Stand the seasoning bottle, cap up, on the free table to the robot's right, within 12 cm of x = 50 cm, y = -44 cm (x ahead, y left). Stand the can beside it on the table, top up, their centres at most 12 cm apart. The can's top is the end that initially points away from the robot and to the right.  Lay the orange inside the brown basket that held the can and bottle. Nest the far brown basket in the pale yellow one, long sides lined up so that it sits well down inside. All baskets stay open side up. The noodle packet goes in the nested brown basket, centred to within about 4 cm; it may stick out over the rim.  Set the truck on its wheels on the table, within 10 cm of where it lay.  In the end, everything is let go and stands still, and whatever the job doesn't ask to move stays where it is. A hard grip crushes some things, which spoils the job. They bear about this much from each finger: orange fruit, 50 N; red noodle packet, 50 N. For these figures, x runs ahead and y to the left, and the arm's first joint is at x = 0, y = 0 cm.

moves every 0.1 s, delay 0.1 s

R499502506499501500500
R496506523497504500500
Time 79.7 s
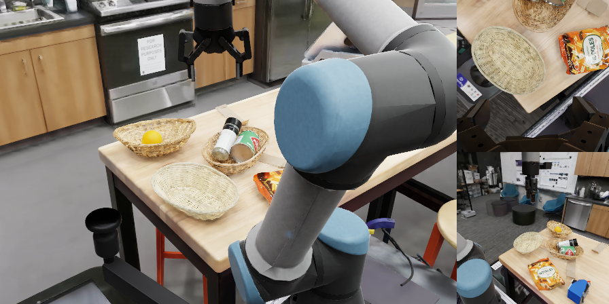C531 R495590480502600501600498505085

R493515550494507501500
R492527580490512501500
R494542609486516502500
R496538593488514502500
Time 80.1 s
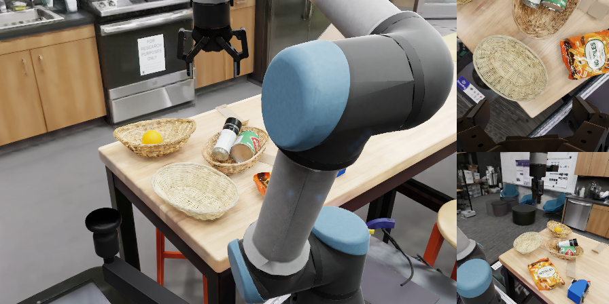C531 R493592490501600497600499500085

R502552608486517503500
R510567619484519503500
R510557596487515503500
R518571605486517503500
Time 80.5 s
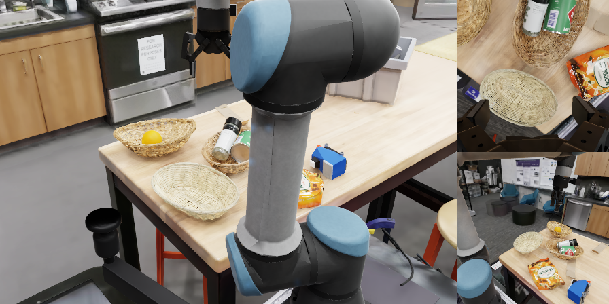C531 R493604516498599485599500486085

R525581605486518503500
R522567583489515503500
R527573581489515503500
R527570570490513503500
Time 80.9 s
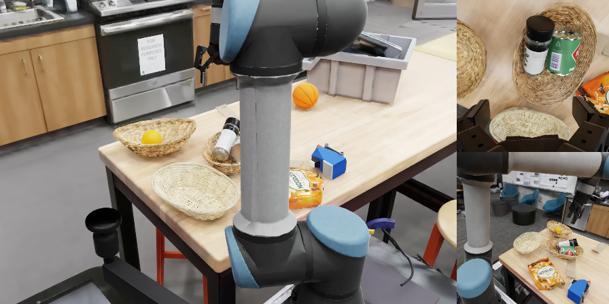C531 R498621540493597475596500473085

R524560556491511503500
R518544539493508502500
R512528523496505501500
R507515512497503501500
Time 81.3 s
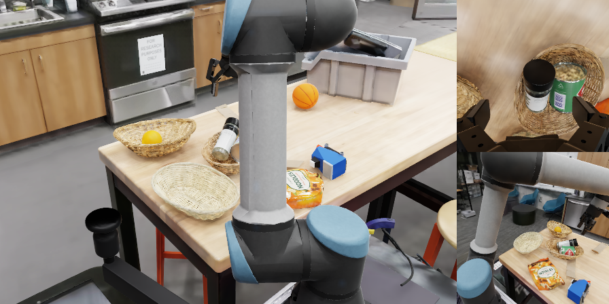C531 R503635554488594469593500464085

R503508506
R502505503
R501503501
R501502500
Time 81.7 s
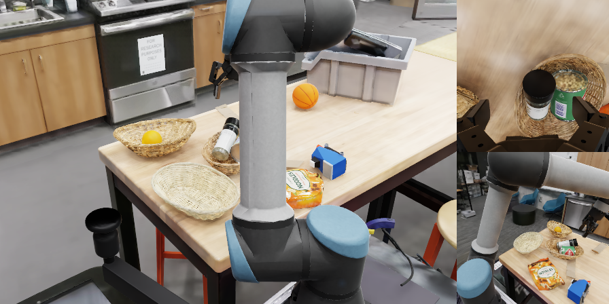C531 R504637556487594468593500463085

hold
hold
hold
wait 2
R501505498501500499483
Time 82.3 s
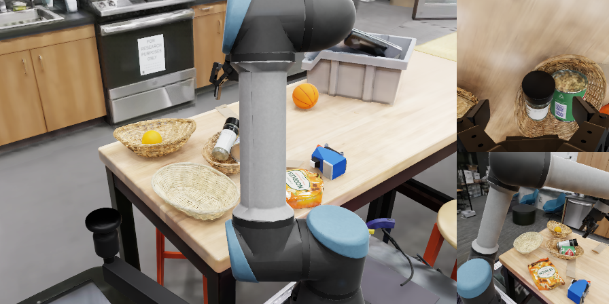C531 R504638556487594468593500462085

R503511496501500499483
R505516494502500499483
R506518493
R506516493502501499492
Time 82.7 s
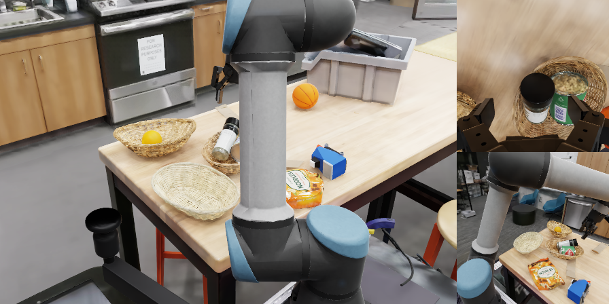C531 R505640556487594468593500462072

R504516493
R502517493
R500519492
R499520492
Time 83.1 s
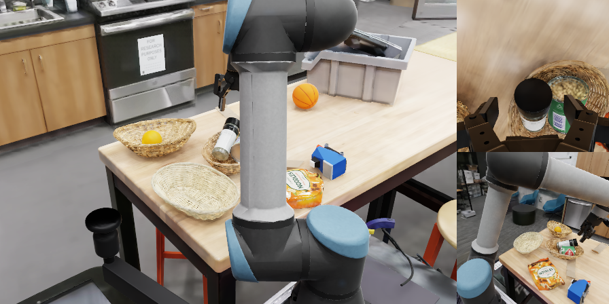C531 R506645554487594469592500461068

R498521492
R498521492
R498515493
R497511494
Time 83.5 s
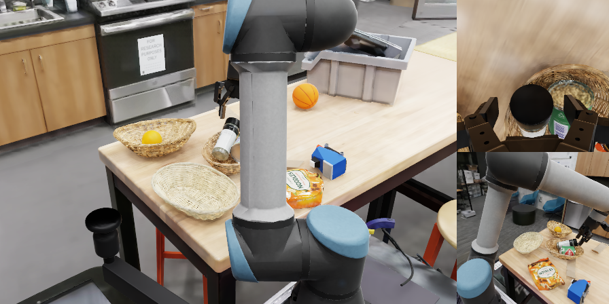C531 R506650553487594469592499461068

R497508495
R498504497500499500460
R498502498500499500460
R498500498500499500460
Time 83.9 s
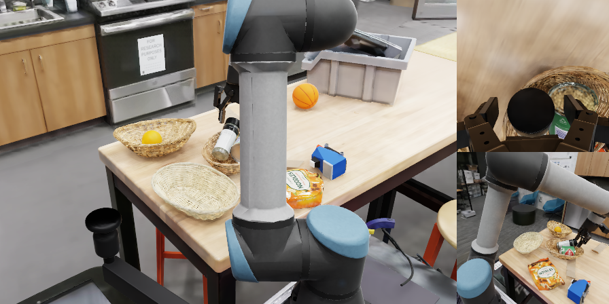C531 R506653552487594469592499461068

R498500498
R498500498500499500460
R498500499500500500460
R499500499500500500460
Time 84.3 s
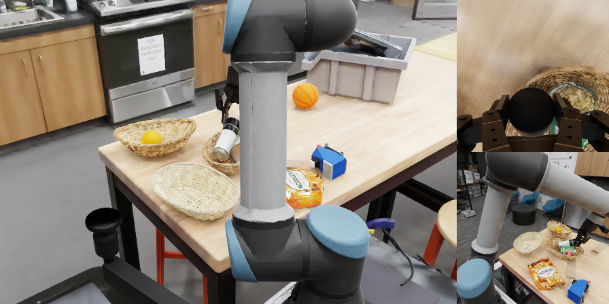C531 R505653552488594469592499461045

R499500499500500500460
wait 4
R501485502501501500490
R501470504502501499490
R508451512507505494490
R515436520511509489490
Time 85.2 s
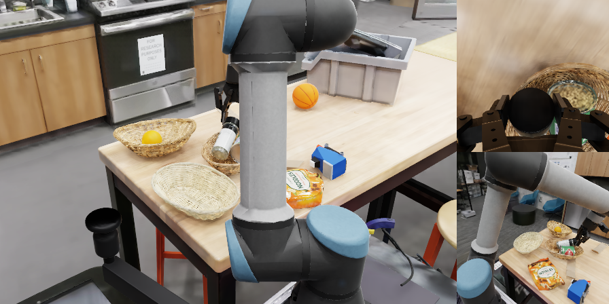C531 R505650551488594469592499461045

R521425526515513485490
R526418531518516482490
R521434525515513486490
R523432526515513485490
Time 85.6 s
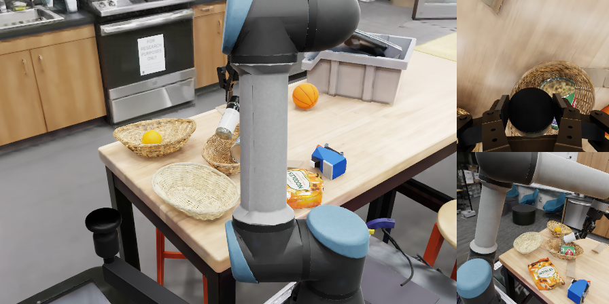C531 R509635557496598480588494453045

R524429527516514485490
R519443521513511488490
R514458515509508491490
R509473509506505495490
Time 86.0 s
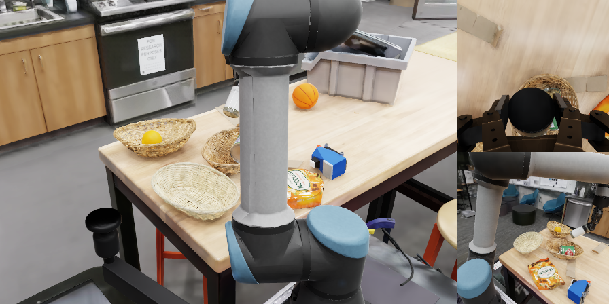C531 R514620563507599491582490443045

R505484505503503498490
R503490503
R502493502
R501495501
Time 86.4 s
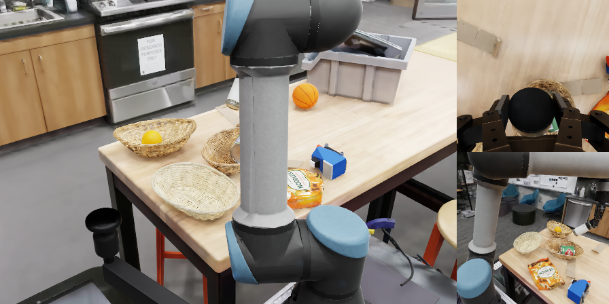C531 R516616564509599494580489441045

R501497501
hold
hold
hold
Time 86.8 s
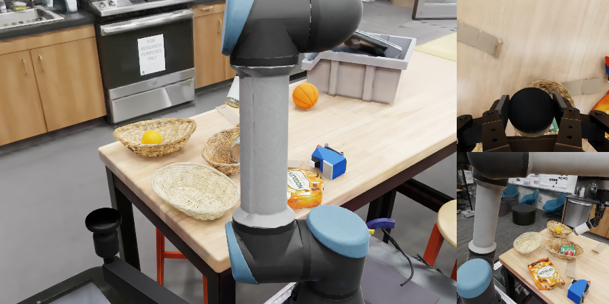C531 R516614564509599495579489440045

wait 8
R503504504501501498490
R511511515504503494490
R523521532508507488490
R537533550513512481490
R549542565518517475490
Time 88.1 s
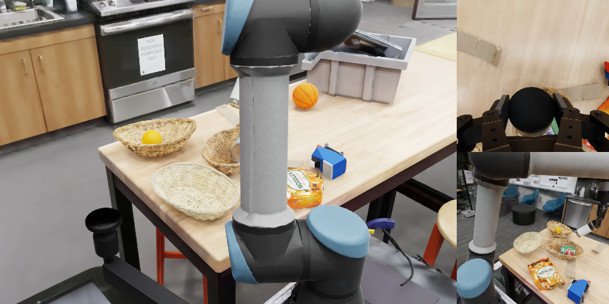C531 R519616568513599498577488438045

R559547574524522471490
R564547577528525468490
R565544574531527468490
R561538565532527469490
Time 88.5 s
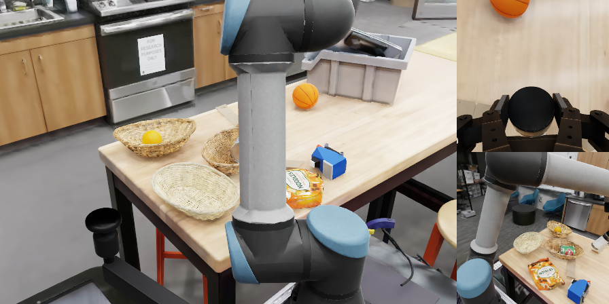C531 R532627585536592511563485424045

R554531554531525472490
R544524541527522477490
R532518528521516483490
R520512516514511489490
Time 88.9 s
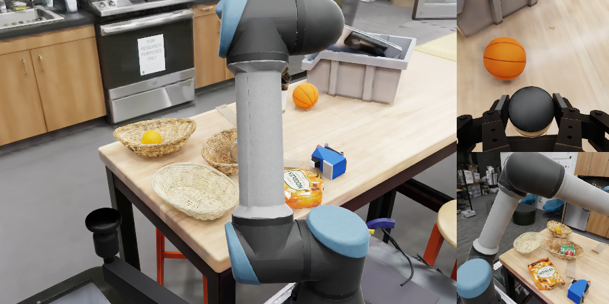C531 R546634599560576523542494409045

R511508509508506494490
R505506504504503497490
R501505502
R500504501
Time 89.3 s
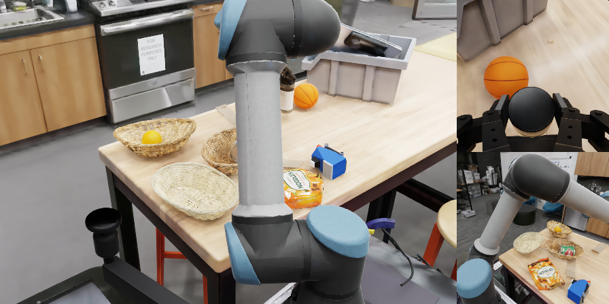C531 R550635602567570525535500406045

R499504501
R499503500
R499502500
R499501500
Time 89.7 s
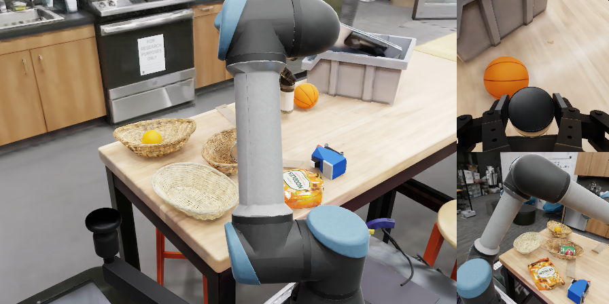C531 R550636602567569525535500406045

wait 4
R500505500
R500511500
R500512500
R500511500
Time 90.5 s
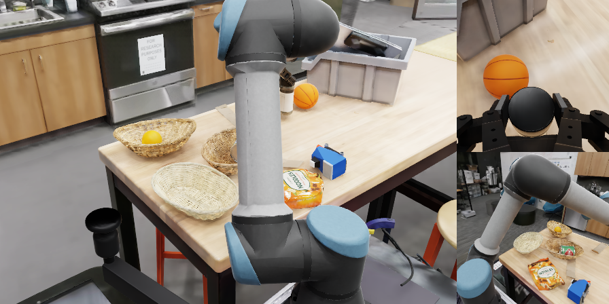C531 R550637602567569525535500406045

R500508500500500500523
R500505500500500500523
R500503500500500500523
R500502500500500500523
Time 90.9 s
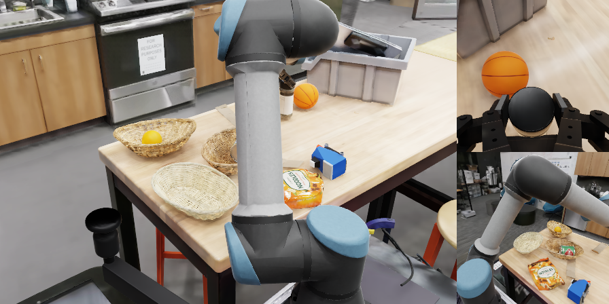C531 R550640602567569525535500406045

R500501500500500500523
R500501500500500500509
hold
hold
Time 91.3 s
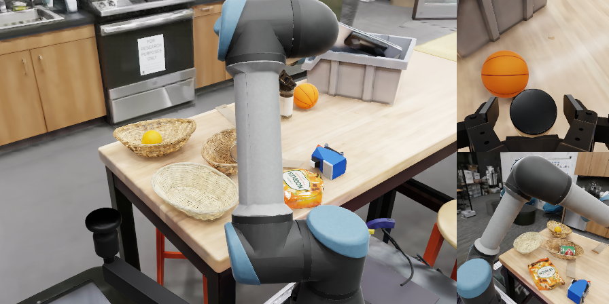C531 R550640602567569525535500406068

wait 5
R495485498500500500516
R491471496500500500516
R487462490498498502517
R485456485496497504517
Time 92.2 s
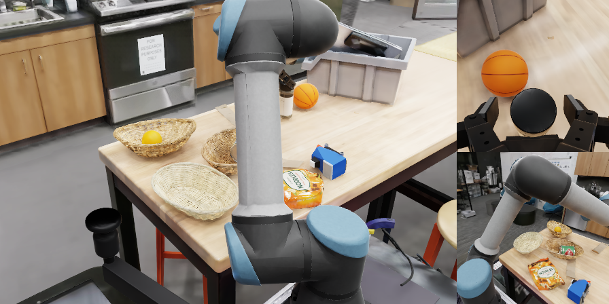C531 R549638601567570525535499406072

R488464486496497504508
R491473489497498503500
R495482494
R497487497
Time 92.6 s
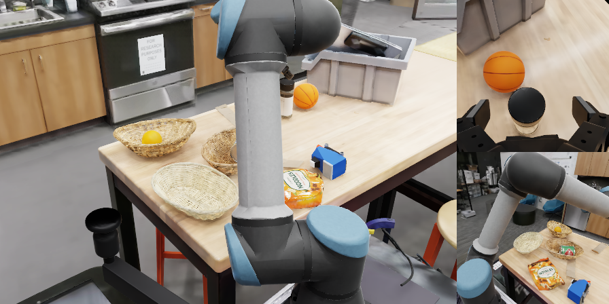C531 R546631598565572523537497407085

R499490499
R499491500
R500493500
R500495500
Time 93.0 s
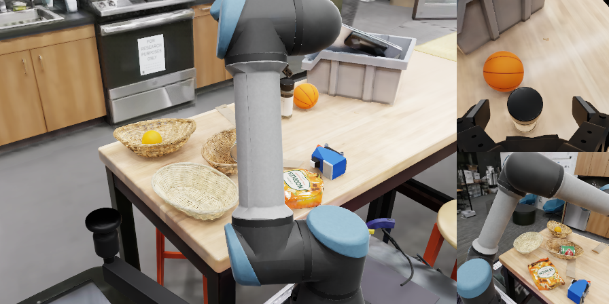C531 R546629598565573523537496407085

R500497500
hold
hold
hold
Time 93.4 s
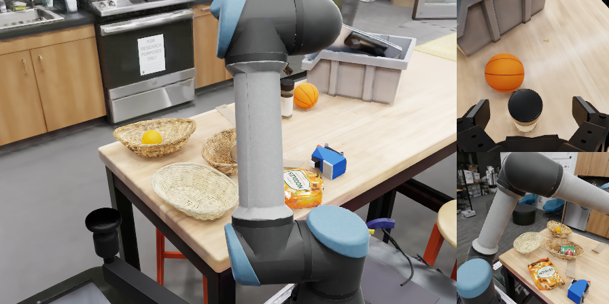C531 R546628598564573524537497407085

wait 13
R498505498497498501500
R494513491490495504500
R487525480479489508500
R479537465468483514500
R470545447457477520500
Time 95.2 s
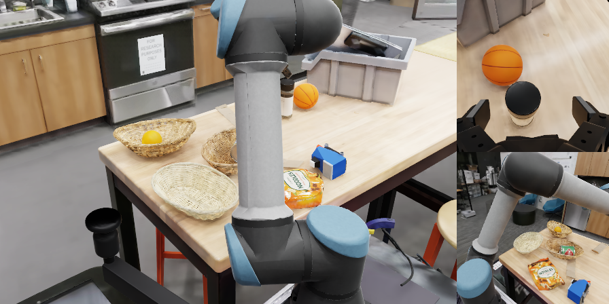C531 R544632596562576520541491409085

R462546429449473527500
R453542412445471534500
R447532399444471540500
R442517394447473544500
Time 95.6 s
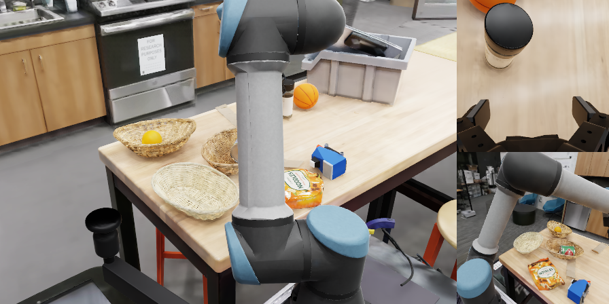C531 R535644581543590497563468430085

R441502395452477545500
R444490404459481543500
R451483420467486538500
R463482441477491529500
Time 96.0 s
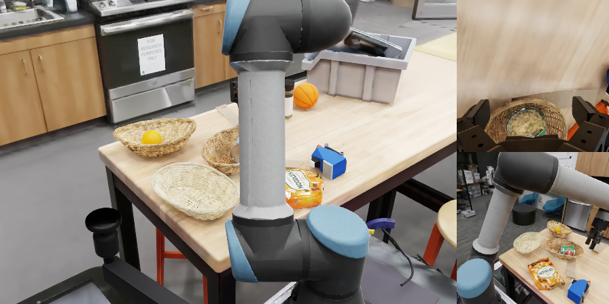C531 R521648556513592463587471459085

R476484462485495519500
R487488479492498511500
R494491490496499506500
R498493496499500503500
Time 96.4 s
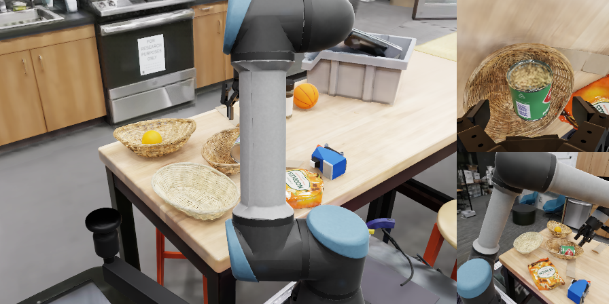C531 R514646544499586448593482469085

R500494499
R501494500
R501495501
R501496501
